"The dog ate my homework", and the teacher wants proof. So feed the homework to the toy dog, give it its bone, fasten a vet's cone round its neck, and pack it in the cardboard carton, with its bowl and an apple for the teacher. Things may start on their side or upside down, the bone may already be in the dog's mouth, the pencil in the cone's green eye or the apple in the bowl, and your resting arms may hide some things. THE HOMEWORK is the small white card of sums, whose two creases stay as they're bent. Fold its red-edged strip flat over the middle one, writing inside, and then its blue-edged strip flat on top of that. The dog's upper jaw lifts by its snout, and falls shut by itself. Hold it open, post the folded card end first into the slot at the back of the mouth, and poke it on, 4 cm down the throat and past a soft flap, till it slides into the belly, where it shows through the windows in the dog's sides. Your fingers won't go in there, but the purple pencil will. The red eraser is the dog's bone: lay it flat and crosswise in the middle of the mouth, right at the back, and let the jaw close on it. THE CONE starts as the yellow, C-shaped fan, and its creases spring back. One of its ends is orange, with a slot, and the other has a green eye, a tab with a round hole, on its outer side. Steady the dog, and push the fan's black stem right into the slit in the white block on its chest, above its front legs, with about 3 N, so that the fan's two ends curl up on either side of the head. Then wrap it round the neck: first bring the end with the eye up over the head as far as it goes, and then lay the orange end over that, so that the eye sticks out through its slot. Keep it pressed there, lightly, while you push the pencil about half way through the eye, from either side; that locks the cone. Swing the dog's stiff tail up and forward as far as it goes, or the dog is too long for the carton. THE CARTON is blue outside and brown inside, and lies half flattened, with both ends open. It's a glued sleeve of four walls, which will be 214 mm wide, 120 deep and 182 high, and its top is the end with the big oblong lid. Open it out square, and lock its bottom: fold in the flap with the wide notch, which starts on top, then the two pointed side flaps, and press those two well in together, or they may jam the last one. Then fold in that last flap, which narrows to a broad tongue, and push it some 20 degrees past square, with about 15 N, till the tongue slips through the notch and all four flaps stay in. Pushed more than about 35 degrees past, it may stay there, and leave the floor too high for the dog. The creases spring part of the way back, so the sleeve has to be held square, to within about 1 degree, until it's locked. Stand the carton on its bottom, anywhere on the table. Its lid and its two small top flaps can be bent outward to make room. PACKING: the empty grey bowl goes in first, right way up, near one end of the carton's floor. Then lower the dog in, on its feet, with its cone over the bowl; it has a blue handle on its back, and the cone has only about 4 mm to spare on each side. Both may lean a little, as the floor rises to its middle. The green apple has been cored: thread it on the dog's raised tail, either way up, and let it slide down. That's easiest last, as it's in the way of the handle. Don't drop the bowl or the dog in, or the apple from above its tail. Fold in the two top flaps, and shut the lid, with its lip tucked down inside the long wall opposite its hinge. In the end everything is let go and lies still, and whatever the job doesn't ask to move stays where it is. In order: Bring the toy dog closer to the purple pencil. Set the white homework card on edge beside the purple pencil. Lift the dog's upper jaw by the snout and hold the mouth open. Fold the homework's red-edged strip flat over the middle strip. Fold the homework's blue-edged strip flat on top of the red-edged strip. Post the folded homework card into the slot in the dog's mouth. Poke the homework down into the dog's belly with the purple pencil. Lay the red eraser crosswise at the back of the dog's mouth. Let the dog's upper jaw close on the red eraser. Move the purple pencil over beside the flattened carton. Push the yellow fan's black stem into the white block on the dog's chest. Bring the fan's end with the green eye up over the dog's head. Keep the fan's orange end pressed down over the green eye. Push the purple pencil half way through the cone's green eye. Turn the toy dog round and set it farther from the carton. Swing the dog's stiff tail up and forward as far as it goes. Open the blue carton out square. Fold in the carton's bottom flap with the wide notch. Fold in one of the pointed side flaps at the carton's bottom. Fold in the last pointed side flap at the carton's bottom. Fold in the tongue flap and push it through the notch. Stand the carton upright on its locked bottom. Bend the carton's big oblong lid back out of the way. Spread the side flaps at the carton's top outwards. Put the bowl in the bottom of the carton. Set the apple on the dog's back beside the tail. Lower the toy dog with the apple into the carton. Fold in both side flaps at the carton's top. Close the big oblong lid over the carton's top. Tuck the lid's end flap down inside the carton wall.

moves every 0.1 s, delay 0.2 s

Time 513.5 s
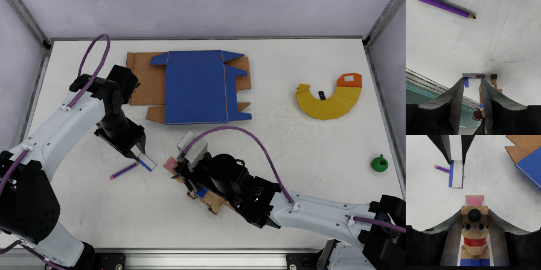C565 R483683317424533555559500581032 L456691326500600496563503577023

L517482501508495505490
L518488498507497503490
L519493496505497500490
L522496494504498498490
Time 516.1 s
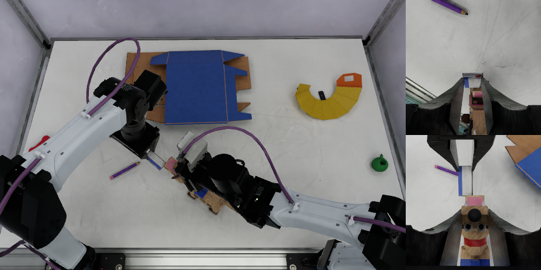C565 R483683317424533555559500581032 L461690327485599505558504582023

L510479506504503497490
L514475505505503498490
L517473503506502498490
L520477499506502498490
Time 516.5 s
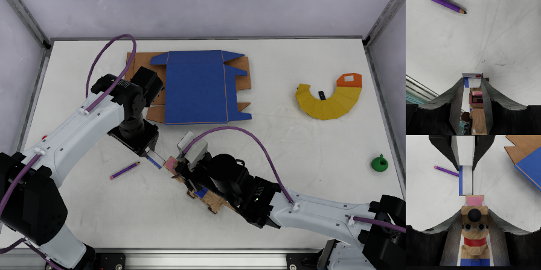C565 R483683317424533556559500581032 L461689328487599504559504581023

R500502499 L523482495505501496490
R500502499 L525486493504500494490
R500502499 L526489491503500493490
R500502499 L528490490503500492490
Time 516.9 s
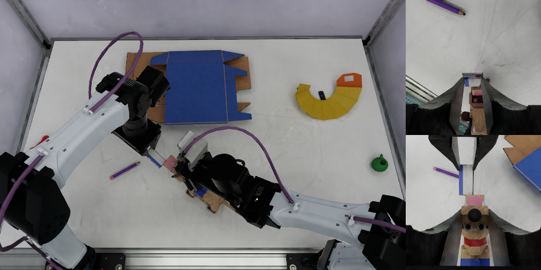C565 R483682317424532556560500580032 L461688328482598507560505580023

L529491489502501491490
L529493487501501490490
L530495486500501489490
L532496485499501489490
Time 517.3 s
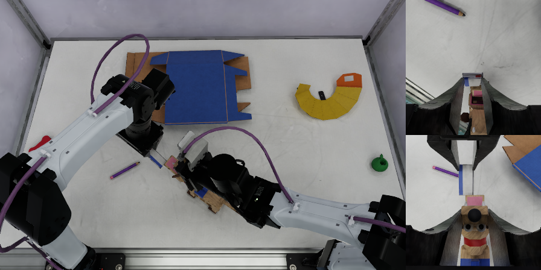C565 R483683317424533557560499580032 L462688328479597509559505580023

L533497485499501488490
L532497485498502488490
L532497485498502487490
L532497485498502487490
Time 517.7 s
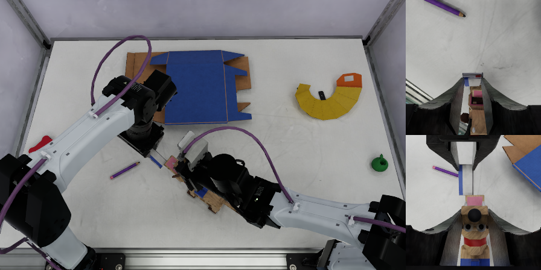C565 R483683317424533557560499580032 L462687328478597510559505581023

L532497485498502487490
L532497485497502487490
L532498485497502487490
L532498485497502487490
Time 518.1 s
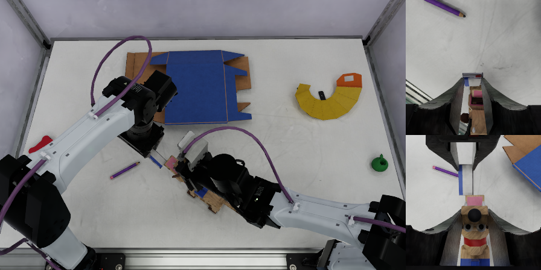C565 R483683317424533557560499580032 L462687327477597511558505581023

L532498485497502487490
L525498491497502487490
L517497497497502487490
L510497503497502487490
L503497509497502487490
L498496513499503489490
L494494517501503492490
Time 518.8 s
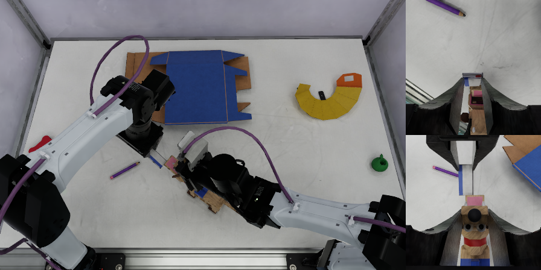C565 R483683317424533557560499580032 L462688328480598509558505581023

L495494514502503495490
L501490510503504498490
L507486507505504500490
L512482504506504501490
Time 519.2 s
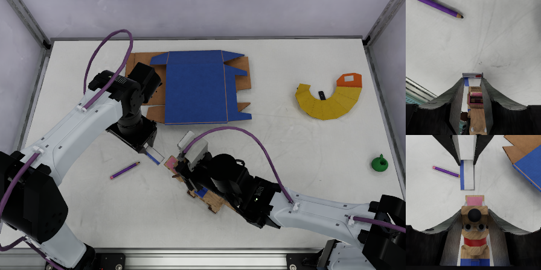C565 R483683317424533557560499580032 L460688330488599505558503581023

L513479501506504502490
L513479497506504503490
L510480497506502504490
L505484499505500504490
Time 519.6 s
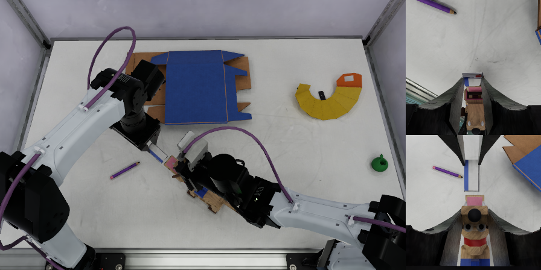C565 R483683317424533557560499580032 L463686330489599508561501579023

L501486501505499503490
L498488503505498503490
L497489503504499502490
L497489504504499502490
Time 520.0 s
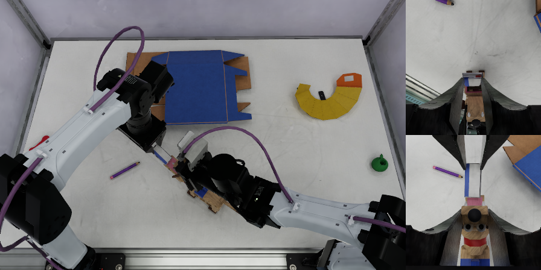C565 R483683317424533556560499580032 L466684329488599509563501578023

L498489504504499502490
L499489504504500502490
L499489504505500502490
L499490504505499502490
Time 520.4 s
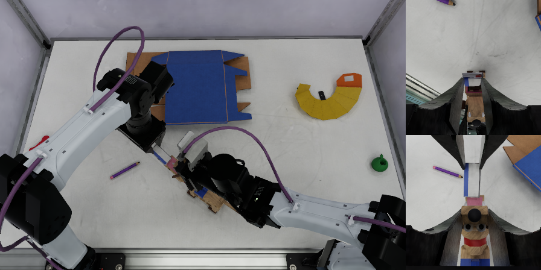C565 R483683317424533556560499580032 L465684329487599509563501578023

L498490504504499502490
L498490504504499502490
L498490504504499502490
L499490504504500502490
L499490505505500502490
L499490505505500501490
L499490505505499501490
L499490505504499501490
L499490504505500501490
L500490504505500501490
L500491504505500501490
L499491505505500501490
L499490505504499501490
L499490504504500501490
L500490504505500501490
L500490504505500501490
L500491504505500501490
L499491505504500501490
L503495501503499499490
L507500497501499497490
L511505494500498495490
L512508491499498495490
L511506493500498495490
L513502495502499496490
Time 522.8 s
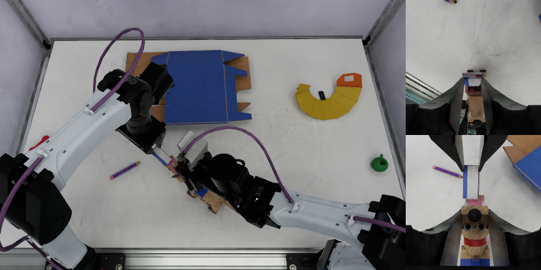C565 R483683317424533556560499580032 L466685327488599506562503579023

L512501496503499497490
L512500496503499498490
L510499497503499498490
L509499498504499498490
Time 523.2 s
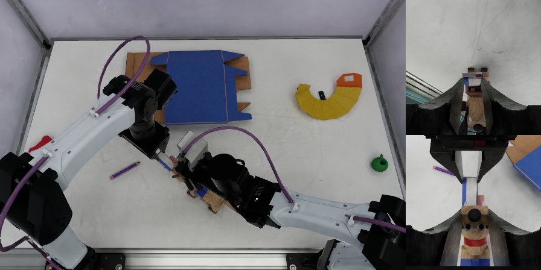C565 R483683317424533556559499580032 L468688325490599504561503579023

L508500497503499498490
L508501496503499499490
L507500497504499499490
L505498499504499499490
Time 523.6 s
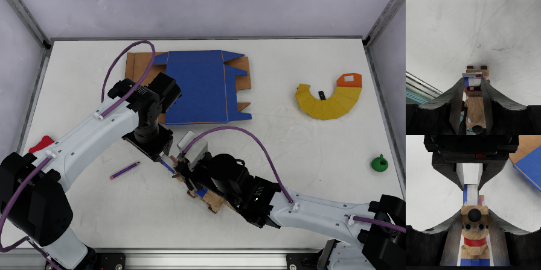C565 R483683317424533556559500580032 L471690324491600504561502579023

L503497500504499500490
L501495502504499500490
L501495502504499500490
L500495502504500500490
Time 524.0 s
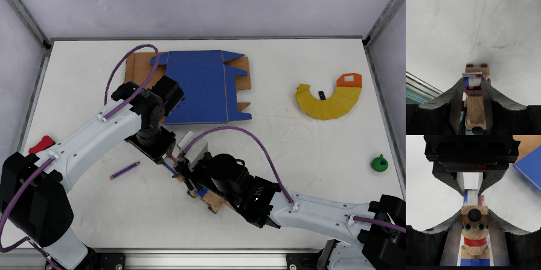C565 R483683317424533556559500580032 L472690323492600503561502579023

L500495502504500500490
L500495502504500500490
L500495501504500500490
L500495501504500500490
L500495501504500500490
L500495501504500500490
L500495501504500500490
L500495501503499500490
L500496502
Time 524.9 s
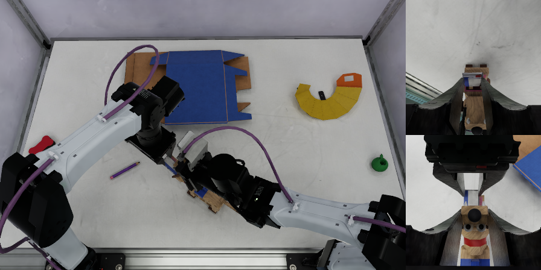C565 R483683317424533556559500580032 L472690323492600504561501579023

L499497502
L499497502
L499497502
L499497501
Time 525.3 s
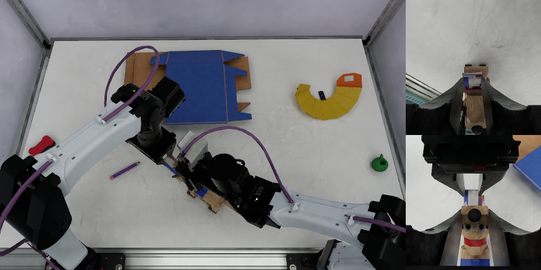C565 R483683317424533556559500580032 L472690323492599506561500579023

L499497501
L499497501
L499497501
L499497501
L499497501
L499498501
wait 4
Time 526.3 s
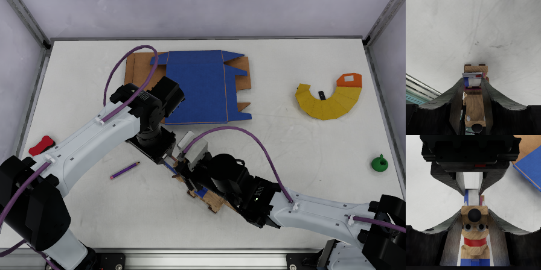C565 R483683317424533556559500580032 L472689323492599507561500579023

L503501501
L506503501
L508505499
L510506497
L511508496
L510509496
L509510495
L510510494
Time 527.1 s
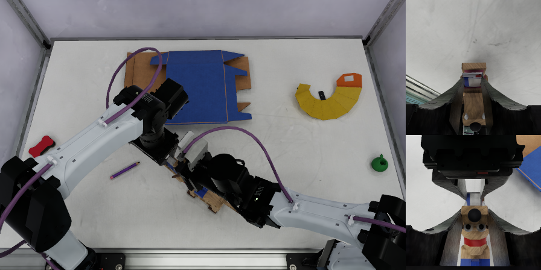C565 R483683317424533556559500580032 L474690323492599508561499579023

L511511493
L510510493
L509510495
L507509496497499499490
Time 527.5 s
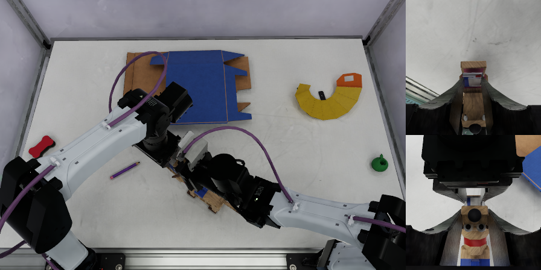C565 R483683317424533556559500580032 L476691322491599509561498579023

L506508496497499499490
L506508496497500499490
L506508496497500499490
L506508496497500499490
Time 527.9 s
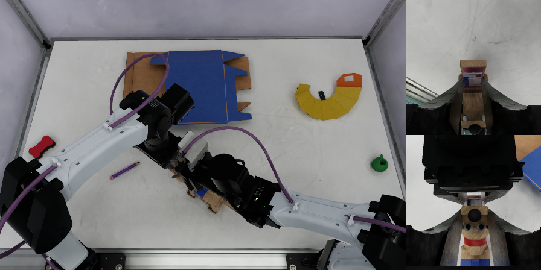C565 R483683317424533556559500580032 L476691321491599509560498580023

L506508496497500499490
L506508496497501499490
L506508496497501499490
L506508496497501499490
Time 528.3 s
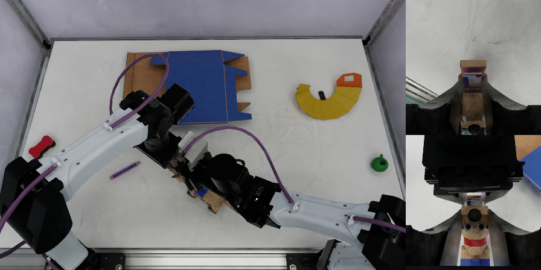C565 R483683317424533556559500580032 L476691321491599509559498581023

L506508496497501499490
L506508496497501499490
L506508496497501499490
L506507496497501499490
L505507496497501500490
L504506496497501500490
L504506496497501500490
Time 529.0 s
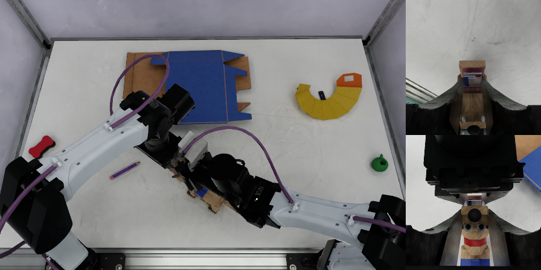C565 R483683317424533556559500580032 L476691322491599510559497581023

L504506496497501500490
L504506496497501500490
L504506496497501500490
L504506496497501500490
L501503497
L500501498
L500501498
L500501498
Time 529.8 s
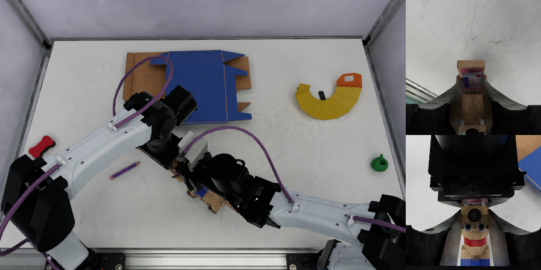C565 R483683317424533556559500581032 L477692321491599509560498580023

L495492500498500500518
L491483502498500500518
L484473507499500500515
L477462514
L472462517502499500500
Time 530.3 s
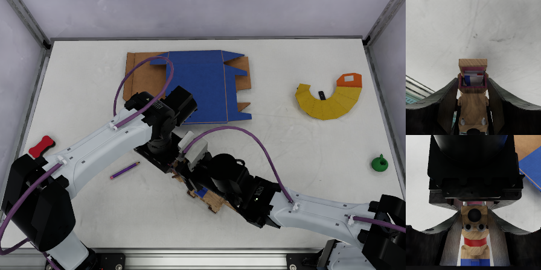C565 R483683317424533556559500581032 L478692320492599506560500580039

L467467516
L468478509502496500500
L472484504502494498500
L471491501504488494500
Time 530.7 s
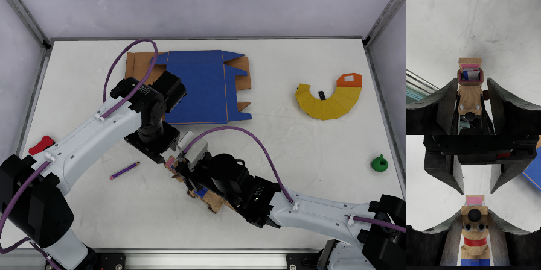C565 R483683317424533556559500581032 L473686324493600505558500581040

L467498497505483492500
L464503498507477490500
L467504503509474488500
L470505507510472487500
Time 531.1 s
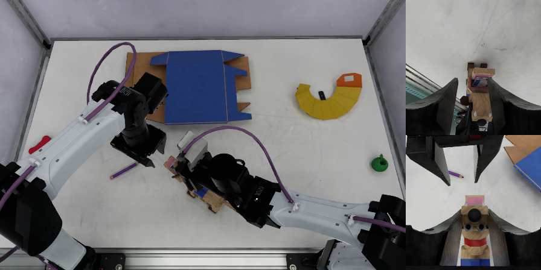C565 R483683317424533556559500581032 L465688321496600501550501587040

L471506509510472487500
L471506509510472487500
L471507509510472487500
L471507509510472488500
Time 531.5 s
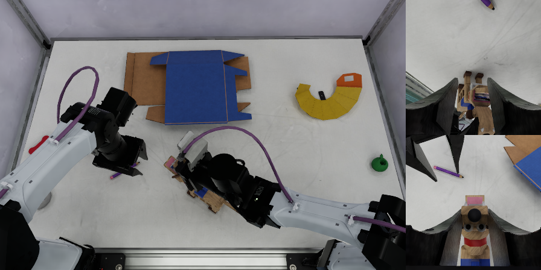C565 R483683317424533556559500581032 L455693318505600504526495597040

L471507509510472488500
L470507509510472488500
L469508509509472488500
L470507509509472488500
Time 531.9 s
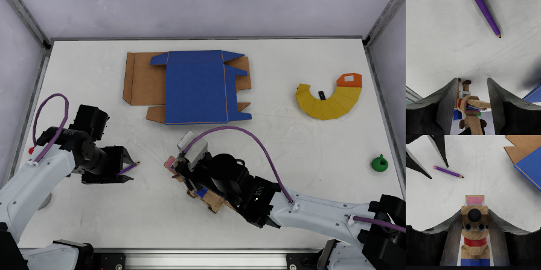C565 R483683317424533556559500581032 L446700316516598511494490599040

L471507509509474489500
L480501510508481492500
L482499510508484494500
L483498511508485495500
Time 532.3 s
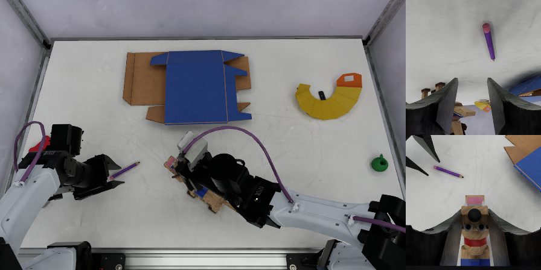C565 R483683317424533556559500581032 L438705314522596517470490595040

L484499508507488496500
L485501507506489497500
L488501508506491498500
L488501508506492499500
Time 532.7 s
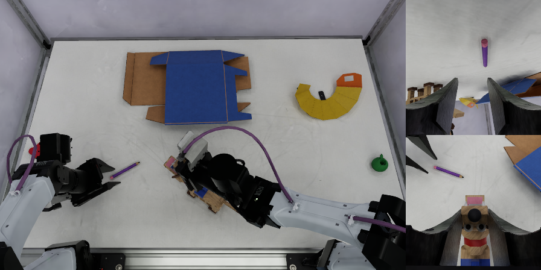C565 R483683317424533556559500581032 L435707314525594522458490590040

L489501508505494500500
L490501509506495501500
L492502509505496501500
L492505507504496501500
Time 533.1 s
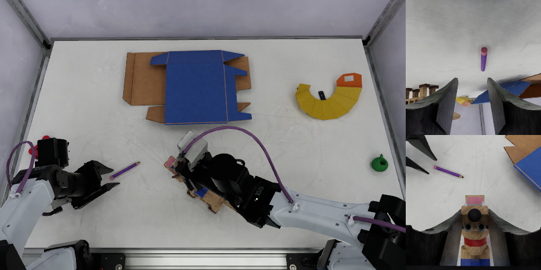C565 R483683317424533556559500581032 L434709314526593524454490588040

L492505507504496501500
L492502507504496501500
L492499507504497501500
L491497508503497501500
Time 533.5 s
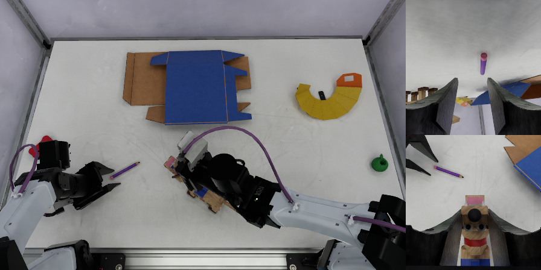C565 R483683317424533556559500581032 L434712314526593526454489588040

L491497507503497501500
L492497506503497501500
L492495507503497502500
L492495507503497502500
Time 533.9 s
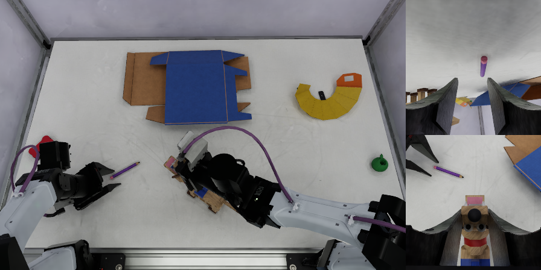C565 R483683317424533556559500581032 L434712315526593526453489588040

L492495506503497502500
L492495506503497502500
L492495506503497502500
L492495506503497502500
L492495506503497502500
L492495506503497502500
L493496506503498502500
L495497505502499502500
L497498504
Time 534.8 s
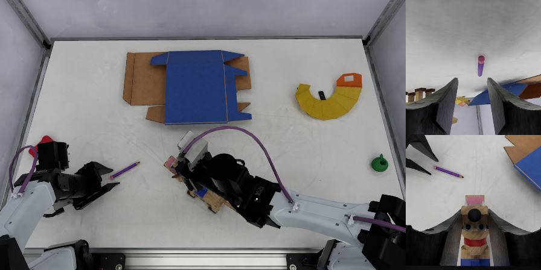C565 R483683317424533556559500581032 L433712315526593527452488587040

L498499503
L498498503
L498498503
L494504504501500501492
L490508504501500501492
L489509504501500501486
L493512502501502501491
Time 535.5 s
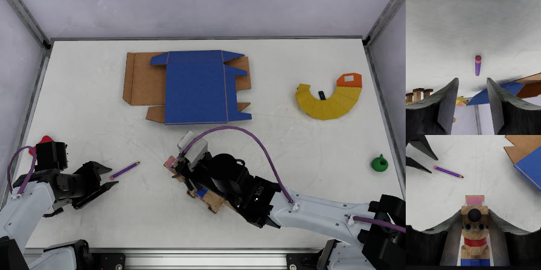C565 R483683317424533556559500581032 L432711316525592529450487586036

L497512500501503501494
L499514498500504500500
L500512497500503500500
L501511498500503500500
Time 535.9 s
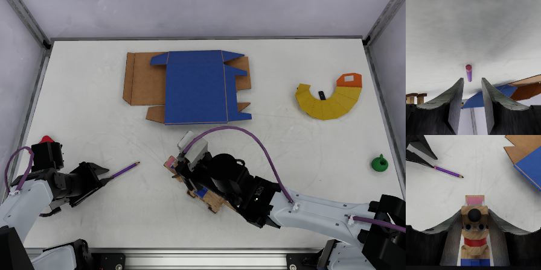C565 R483683317424533556559500581032 L429714317524592530449486585025

L502511498500503500500
L502512498500503500500
L503510497500503500500
L503507497500503500500
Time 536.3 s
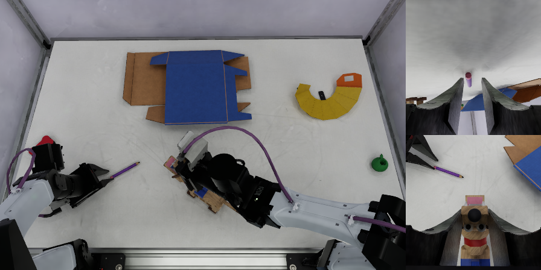C565 R483683317424533556559500581032 L428716317523592530448485584025

L502504498500503500500
L502504497499503500500
L503505496499503500500
L503505496499503500500
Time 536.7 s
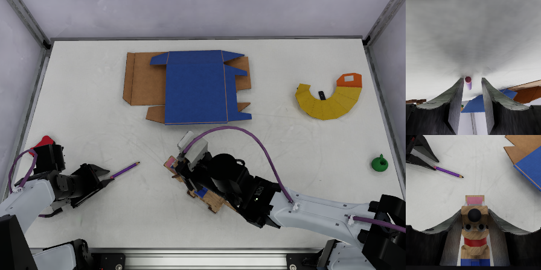C565 R483683317424533556559500581032 L428717318523592531448485584025

L503504496499503500500
L503504495499503500500
L503505495499503500500
L503505495499503500500
L503505495499503500500
L503504495499503500500
L503504495499503500500
L503504495499503500500
L503504495498503499500
L503504495498503499500
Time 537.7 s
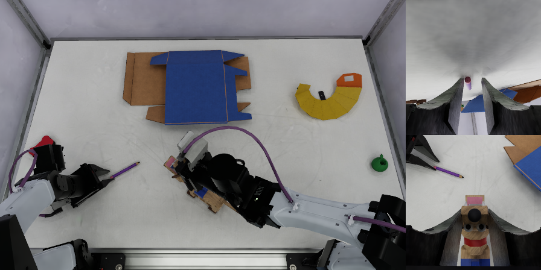C565 R483683317424533556559500581032 L428717318523592531449484585025

L503504495498502499500
L502504495
L502504495
L502504495
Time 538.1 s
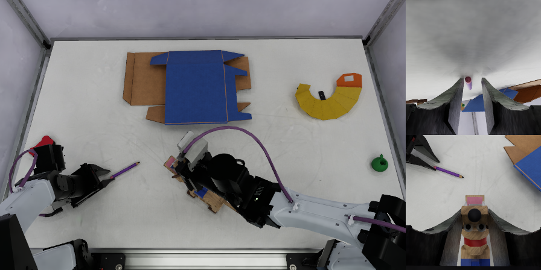C565 R483683317424533556559500581032 L428717318524592531449484585025

L502504495
L502504495
L502504495
L502504495
L501504495
L500504495
L500504495
L500504496
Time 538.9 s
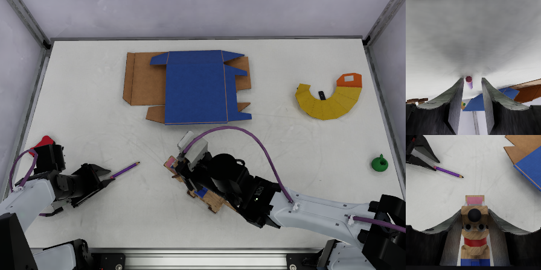C565 R483683317424533556559500581032 L429717318525592531450485585025

L500505495
L500506494
L500506494
L500506494
L499505493498500502500
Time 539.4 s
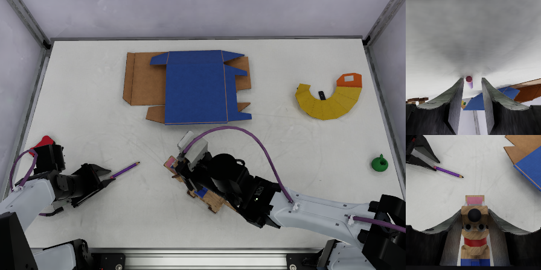C565 R483683317424533556559500581032 L429717318526591531450485585025

L499505493497500502500
L499505493497500502500
L499505493497500502500
L499505493497500502500
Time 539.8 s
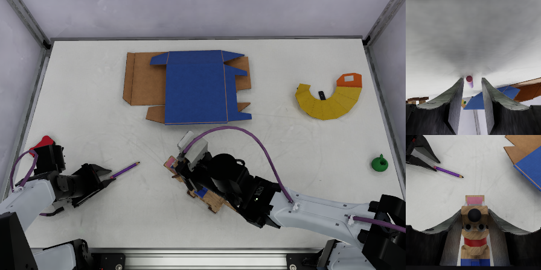C565 R483683317424533556559500581032 L429717318526591532451484586025

L499505493497500502500
L499505493497500502500
L499505493497500502500
L499505493497500502476
L499505493497500502476
L498505495497500502485
L498504496498500502494
L498504496498500502494
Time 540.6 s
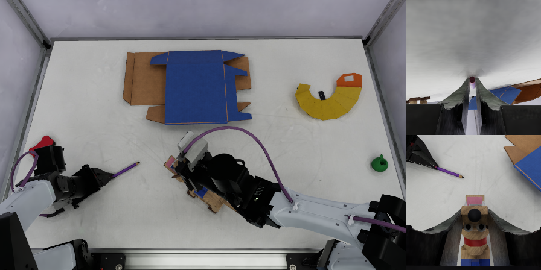C565 R483683317424533556559500581032 L430718317527591531451485586008

L498504496498500502494
L498504496498500502494
L498504496498500502494
L498504496498500502494
L498504496498500502494
L498504496498500502494
L498504496498500502494
L498504496498500502494
L498504496498500502494
L498491496498500502494
L498479496498500503494
L499472501498503504494
L500467509499506504494
L504463522500511505494
L508463526500516507494
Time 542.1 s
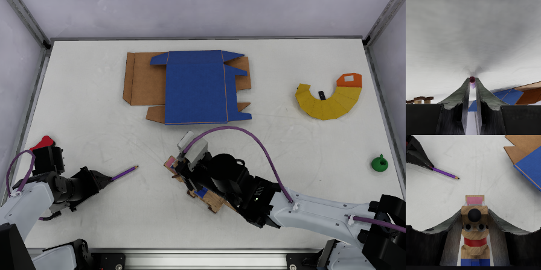C565 R483683317424533556559500581032 L429715315524593527451487587008

L512462528499520508494
L513461527499522509494
L515461525499523510494
L516461523499524510494
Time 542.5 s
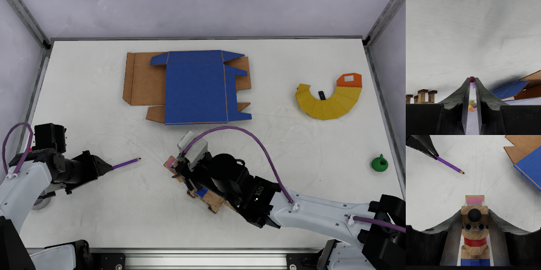C565 R483683317424533556559500581032 L431706322521595522467486593008

L518462520498524511494
L518462518498524511494
L519463515498524511494
L520463512498524510494
